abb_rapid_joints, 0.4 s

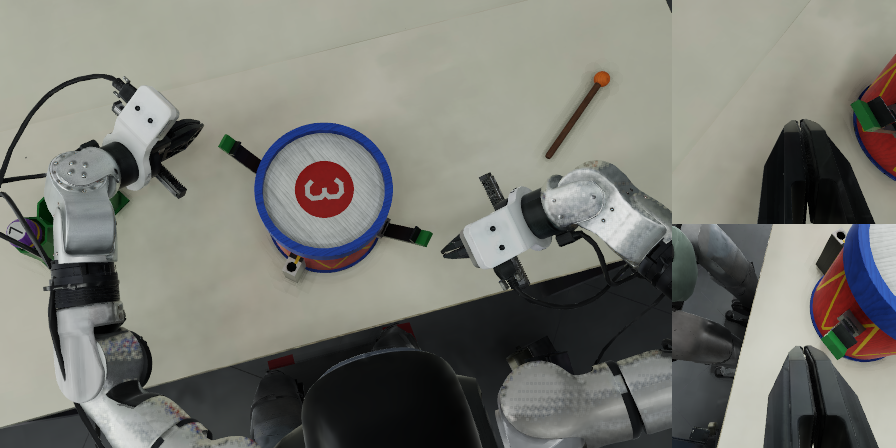R joints -74 -106 79 -25 52 -12 59, 192 -132 156, -2 71 -71, 96 20 17, 0. L joints -67 49 -33 35 -31 29 -59, 411 122 139, 41 -70 -58, -86 -52 1, 0. Camera 86 30 932, 21 -5 -98, -24 -97 0
T_ROB_R: MoveAbsJ [-74.0,-106.1,78.9,-24.9,51.8,-11.7,59.2], vmax, fine, tool0;
T_ROB_R: g_MoveTo 0.0;
T_ROB_L: MoveAbsJ [-67.2,49.1,-33.0,34.7,-31.3,28.7,-59.2], vmax, fine, tool0;
T_ROB_L: g_MoveTo 0.0;

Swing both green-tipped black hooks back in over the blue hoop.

T_ROB_R: MoveAbsJ [-72.5,-106.1,80.5,-25.6,53.3,-7.4,53.7], vmax, fine, tool0;
